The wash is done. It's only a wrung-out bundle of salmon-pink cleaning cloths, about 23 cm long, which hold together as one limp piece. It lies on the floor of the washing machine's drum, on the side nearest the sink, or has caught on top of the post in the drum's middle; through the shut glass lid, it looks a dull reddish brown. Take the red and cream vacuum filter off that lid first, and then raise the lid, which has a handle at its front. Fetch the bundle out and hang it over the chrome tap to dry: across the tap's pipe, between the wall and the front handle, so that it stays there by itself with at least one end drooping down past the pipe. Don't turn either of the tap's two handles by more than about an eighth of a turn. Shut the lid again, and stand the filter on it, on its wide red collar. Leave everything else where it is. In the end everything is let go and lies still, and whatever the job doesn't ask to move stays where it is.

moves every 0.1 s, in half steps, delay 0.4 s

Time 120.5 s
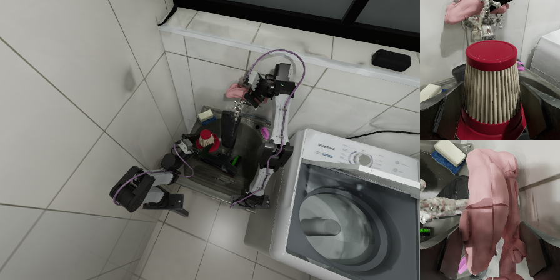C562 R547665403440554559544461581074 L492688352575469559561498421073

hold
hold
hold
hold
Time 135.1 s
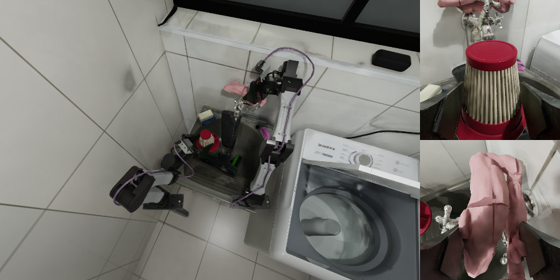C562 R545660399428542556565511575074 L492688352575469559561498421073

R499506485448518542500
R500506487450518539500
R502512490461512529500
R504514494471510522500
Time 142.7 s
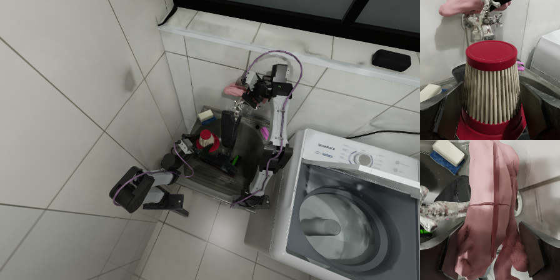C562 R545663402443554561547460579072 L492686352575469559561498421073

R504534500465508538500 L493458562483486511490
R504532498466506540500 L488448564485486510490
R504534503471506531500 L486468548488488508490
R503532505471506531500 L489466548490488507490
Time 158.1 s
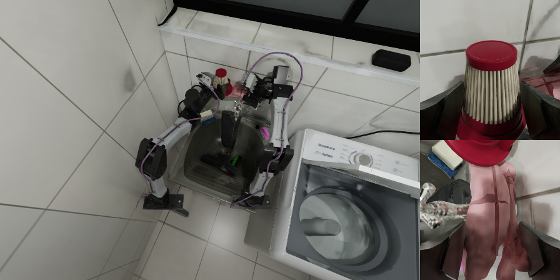C562 R544664402438551560538453579071 L509650410560474576578499438073

R504498500495504503500 L502532508
R505494497 L502528508
R505494497 L503528510
R505494497 L503530510495498503490
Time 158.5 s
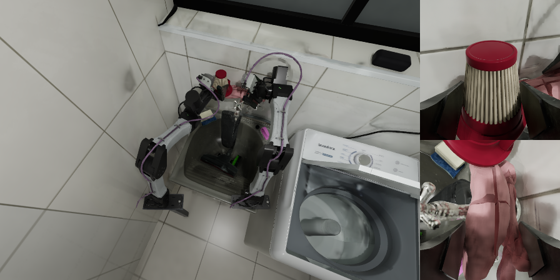C562 R544665402437551559538455581071 L509651409560474576578499438073

R505494497 L503530510495498503490
R504494498 L503528510495498503490
R504494500 L503528510495498503490
R505496502 L503524510
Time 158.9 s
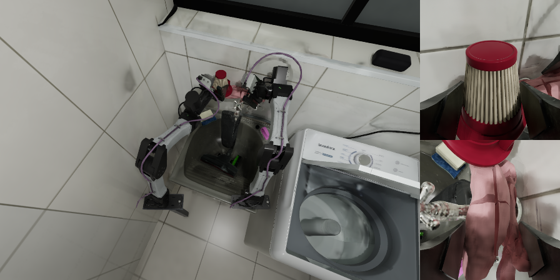C562 R544666402437551558539456581071 L509651409560473576578499438073

R505498502 L503524510
R505498502 L502522508
R504498503 L501518506
L501510502
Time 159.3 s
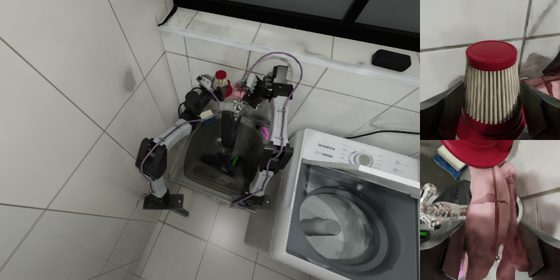C562 R544665402437551558540458581071 L509652409560473576578499438073

L501504502
hold
hold
hold
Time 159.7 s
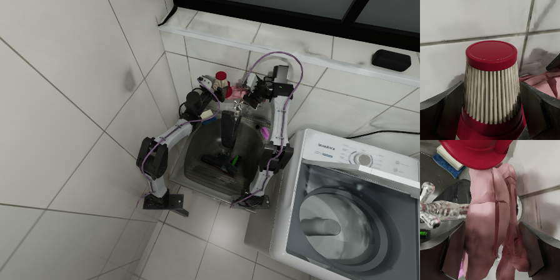C562 R544665402437552558540458581071 L510654410559475577579498438073

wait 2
R500502500498498501500 L502506499
R500506500 L502508499
R499510498495500503500 L504512498
R500512496493500504500 L504516498
R500516496492498502500 L504516498
R499518494490498503500 L505512497
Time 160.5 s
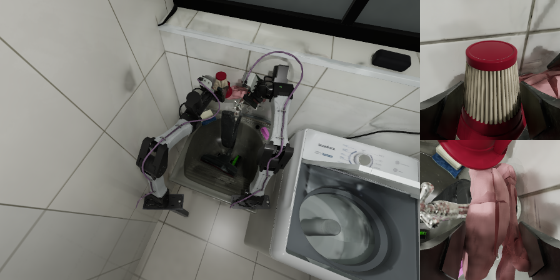C562 R545665402438552559541457581071 L510655410559475577579498439073

R496520493488498504500 L505512497
R497522490488498504500 L507510496
R497522490488498504500 L506508495
R495522491488498504500 L506504495
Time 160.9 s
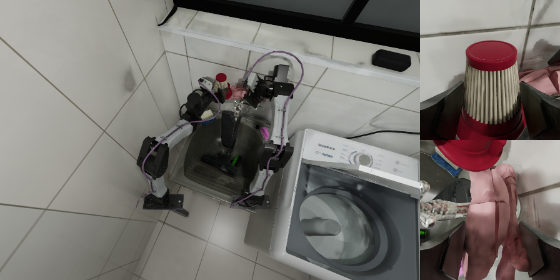C562 R545665403438552558541458581071 L510657410559477577579498439073

R495522489488498504500 L506502495
R495522489490498503500 L506502495
R496522488490498503500 L506502495
R495522489490498503500 L507502496
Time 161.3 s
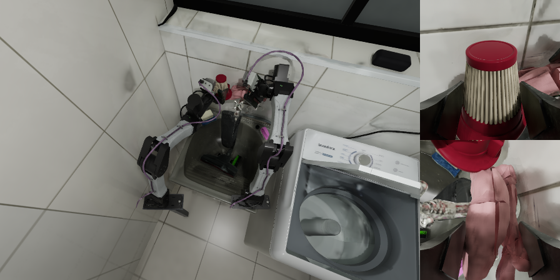C562 R546665403438553558541459581071 L510659410559476578580498439073

R495522489490498503500 L507502496
R495520491493500504500 L505502497
R496520493493500504500 L505502497
R500500500500500500500 L500500500500500500490
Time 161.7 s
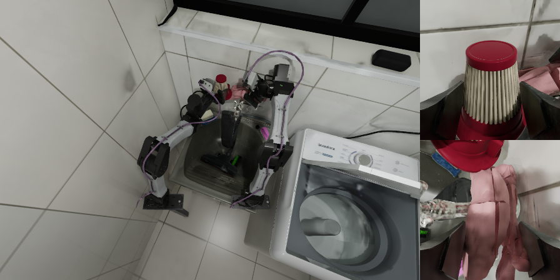C562 R546665403438553558541459581071 L510659410558476577580498439073

R500500500500500500500 L500500500
hold
hold
R497500499500500500514
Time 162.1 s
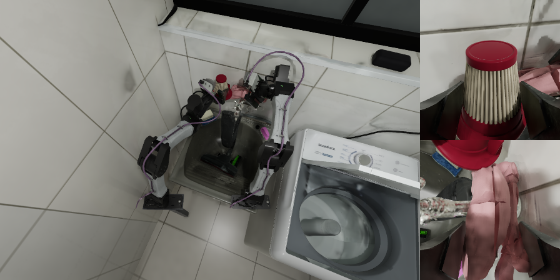C562 R546666403437552558541460582071 L510658410558475577580499439073

R497500499500500500514
R498500501500500500509
R499496503
R500496504
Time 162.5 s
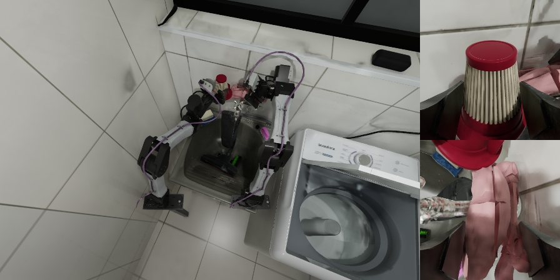C562 R546666403437552557541460582074 L510658410558475577580499439073

R500496504
R500496504
R500496504
R500496504
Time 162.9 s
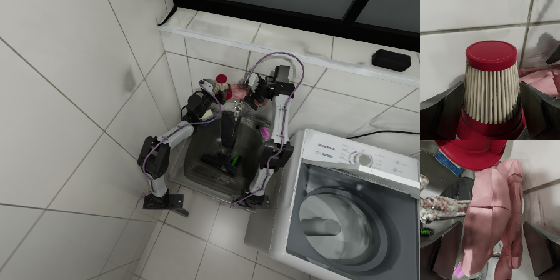C562 R546667402437553556541461582085 L510658410559475577579499439073

R500496504
R502496504
R502496504
R500496504
R500496504
R502496504
R502496504
R502496504
R501496502
R501496502
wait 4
L500496500
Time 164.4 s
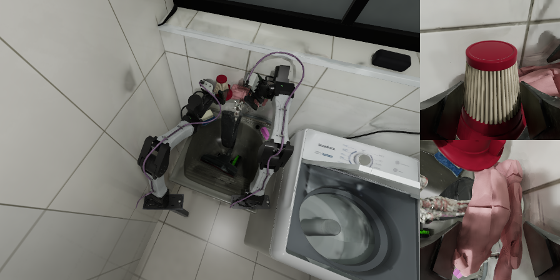C562 R546667403437552557541461582085 L510659410559476577579499439073

hold
L500496500
hold
hold
L500496500
L500496500
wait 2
L500496500
L500496500
L500496500
R500492496
R498482492 L500496500
R498476487
R497476481 L500496500
R497482477487504509500 L500494500
R499486476480508514500 L500494500
R500486478472512525500 L500494500
R497486477466514535500 L500496500
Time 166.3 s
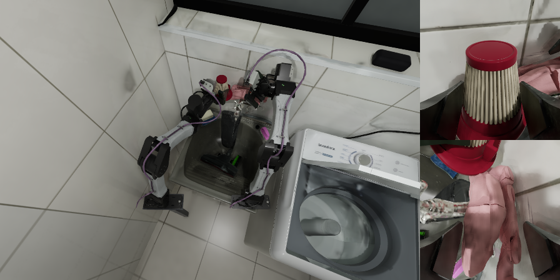C562 R546662403437550559541457580085 L510659410559476577579499439073

R496486475465516541500
R497490472465516541500
R494500471471510531500
R493504477478504523500
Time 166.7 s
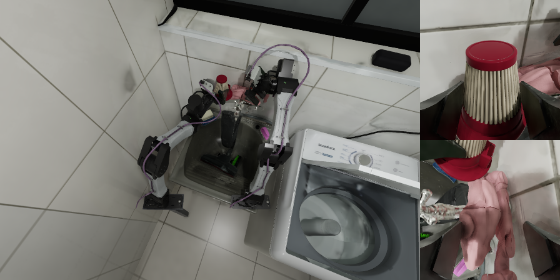C562 R546657403437549560546461580085 L510659410559476577579499439073

R494508479483500515500
R495510482486500512500
R496510484488500508500
R499508485490498507500
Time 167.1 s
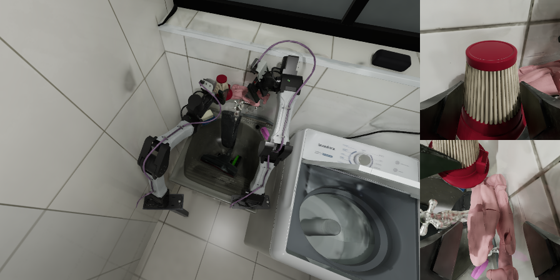C562 R547654402435546561557476579085 L510659410559476577579499439073

R498508487492498506500
R500506491494498505500
R497504495
R497504499
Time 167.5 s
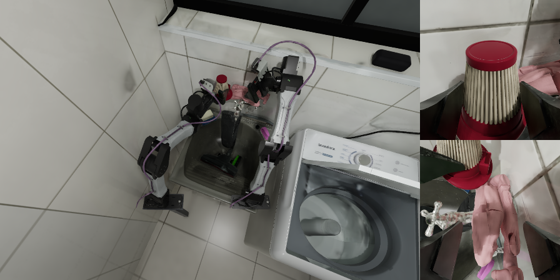C562 R546654401434546559558481579085 L510659410559476577579499439073

hold
hold
hold
R501500515509500491471
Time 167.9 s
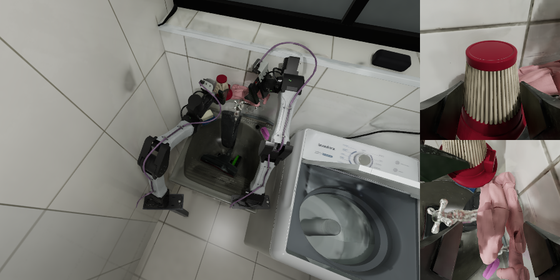C562 R546655400432546557558485580085 L510659410559476577579499439073

R500498527516500483471
R500498540523500475460
R501498551529500469469
R501502551529500465469
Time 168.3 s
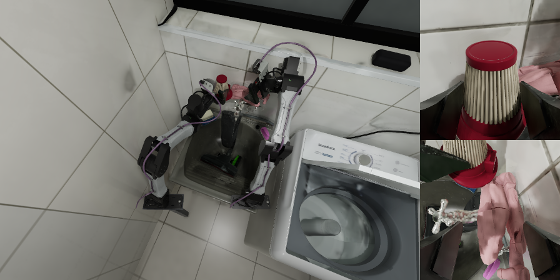C562 R546655400432546557558486580079 L510659410559476577579499439073

R503506550528502463486
R507496537525504469494
R508492534526504471492
R510488533528506470492
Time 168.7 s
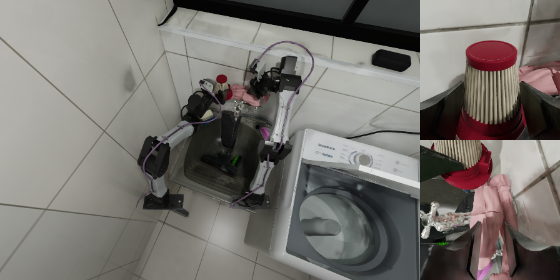C562 R546656403434547559556478580027 L510659410559476577579499439073

R511492535527506468494
R513490534524506472495
R515492537524506472492
R516496539524506472492
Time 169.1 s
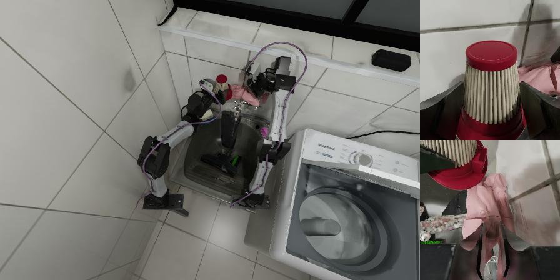C562 R544660406438550560553470580015 L510659410559476577579499439073

R515500542526508471492
R516502545525508469490
R516500545522508473490
R519500546520508477490
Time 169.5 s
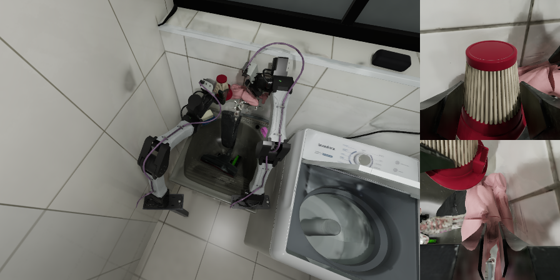C562 R544660407440551561551466579014 L510659410559476577579499439073

R520498544519508479490
R520498544520508481490
R520498544520508481490
R520498544520508481490
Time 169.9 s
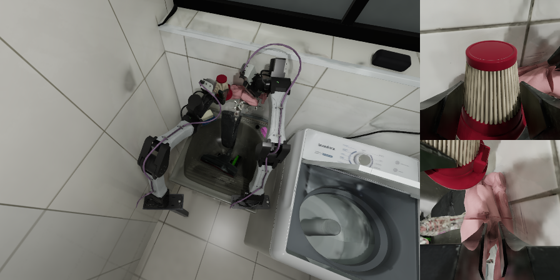C562 R543660407442553562549462578014 L510659410559476577579499439073

R520498544520508481490
R520498544520508481490
R518498536518506482490
R516498528514506484490
